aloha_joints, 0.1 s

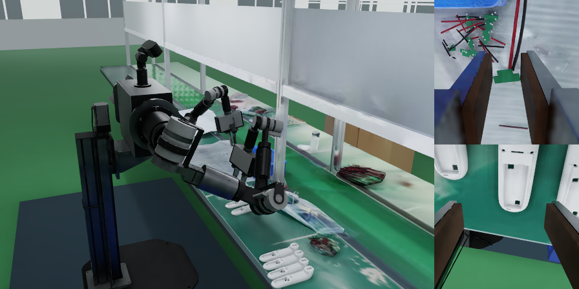R joints 153 -78 -124 -98 81 139 66, 321 -255 91, -24 8 -97, 14 -98 -12, 45. L joints -137 -89 144 -107 -40 119 16, 510 203 105, 16 -11 -98, -99 -5 -15, 15. Camera -337 -1654 842, 35 87 -34, 93 -38 0
[-2.385, -1.549, 2.508, -1.868, -0.692, 2.069, 0.279, 0.20, 2.668, -1.364, -2.156, -1.712, 1.417, 2.433, 1.149, 0.61]

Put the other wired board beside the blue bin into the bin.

[-2.496, -1.623, 2.589, -1.742, -0.620, 2.039, 0.249, 0.00, 2.668, -1.364, -2.156, -1.712, 1.417, 2.433, 1.149, 0.60]
